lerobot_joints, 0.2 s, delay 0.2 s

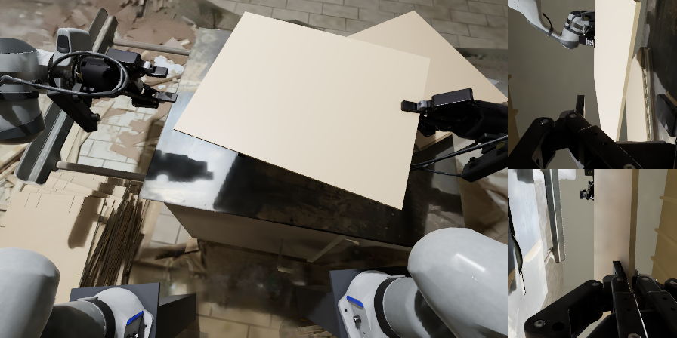R joints -57 6 11 -145 61 78 -64, 363 -331 255, 27 96 -1, 1 1 100, 6. L joints -106 -40 116 -131 -49 104 48, 443 138 245, -18 -98 0, 0 0 -100, 70. Camera 76 2 676, 38 -5 -92, -6 -100 3
{"right_j1.pos": -57.4, "right_j2.pos": 6.2, "right_j3.pos": 10.8, "right_j4.pos": -145.4, "right_j5.pos": 61.0, "right_j6.pos": 77.7, "right_j7.pos": -63.6, "right_grip.pos": 7, "left_j1.pos": -106.2, "left_j2.pos": -40.1, "left_j3.pos": 115.7, "left_j4.pos": -131.1, "left_j5.pos": -48.8, "left_j6.pos": 104.0, "left_j7.pos": 48.4, "left_grip.pos": 79}

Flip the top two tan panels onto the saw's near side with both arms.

{"right_j1.pos": -56.2, "right_j2.pos": 7.2, "right_j3.pos": 12.1, "right_j4.pos": -143.8, "right_j5.pos": 60.1, "right_j6.pos": 75.9, "right_j7.pos": -63.2, "right_grip.pos": 0, "left_j1.pos": -106.1, "left_j2.pos": -40.1, "left_j3.pos": 115.7, "left_j4.pos": -131.1, "left_j5.pos": -48.8, "left_j6.pos": 103.9, "left_j7.pos": 48.3, "left_grip.pos": 80}
